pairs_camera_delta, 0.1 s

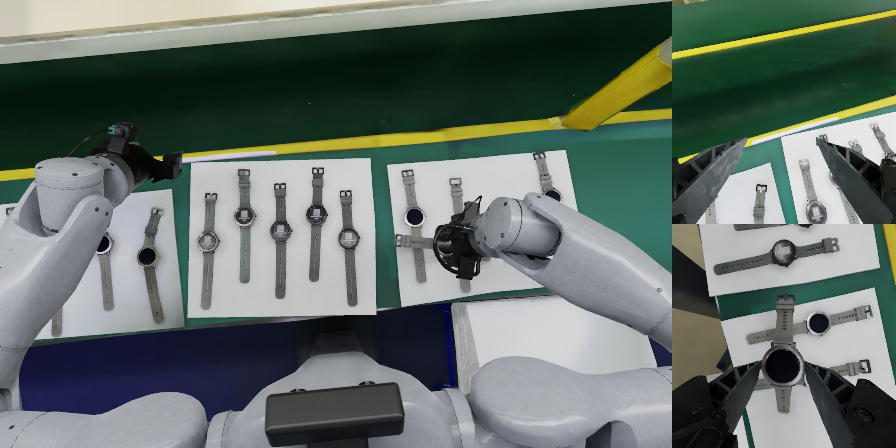R 223 43 893, -21 13 97, 15 -97 17, 45. L -331 -133 831, 9 -41 91, 98 19 -1, 83. Camera 990, 0 -16 -99

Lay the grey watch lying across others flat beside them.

R: position x=+4 y=-3 z=-1 rotation rx=+0.5 ry=+0.2 rz=+2.3 grip=-10
